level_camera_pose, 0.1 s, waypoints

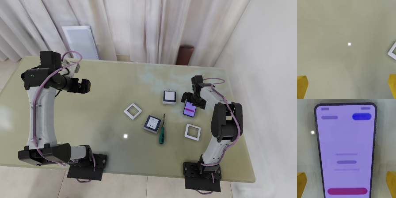R 305 877 470, 6 98 18, 94 0 -35, 94. L -324 608 415, 4 87 48, 99 1 -10, 94. Camera 914, 2 87 50, 100 -3 0
R576719367506598518594500465094 L419652354504587548599501490094

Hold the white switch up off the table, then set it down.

R572708367508595528595501468094
